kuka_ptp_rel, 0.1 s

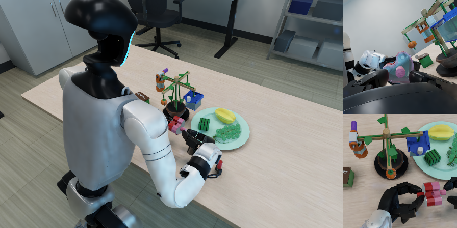R joints -9 -34 -7 -15 32 50 25, 212 -104 108, 4 98 21, 84 8 -54, 30, tips -34 65 133, -35 102 126, -59 42 53. L joints -6 0 -17 -29 -27 55 22, 206 -31 110, 26 -94 21, 82 10 -57, 13, tips 23 74 117, 24 96 119, 54 44 49. Camera -220 -413 694, 55 48 -68, 66 -75 0

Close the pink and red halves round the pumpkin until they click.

R: PTP_REL {A1 -0.24, A2 0.41, A3 0.28, A4 -0.46, A5 0.01, A6 0.48, A7 -0.63}
R: GRIP(36.3)
L: GRIP(0.0)
